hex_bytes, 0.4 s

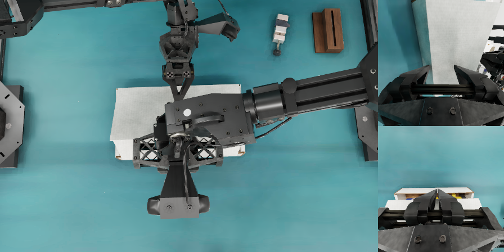R -24 661 65, -3 98 -19, -100 -4 -3, 0. L -23 691 228, 2 72 -70, 3 -70 -72, 63. Camera 766, 0 98 21, 100 0 0

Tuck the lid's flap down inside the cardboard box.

7707FF85280466D80AFFF800800800800800800010
